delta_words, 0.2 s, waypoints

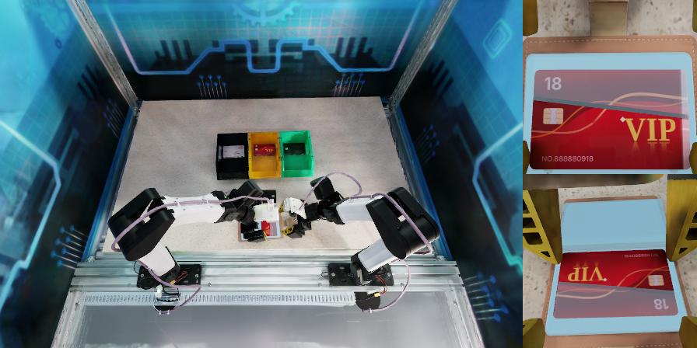R 63 907 339, -87 49 -8, -7 4 100, 71. L -7 922 335, 51 86 3, 6 0 -100, 84. Camera 942, -1 86 50, 100 1 0

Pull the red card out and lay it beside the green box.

R left 1 up 2 away 2 tipaway 2 tipleft 1 open 1 L left 1 up 1 tipaway 0 close 5
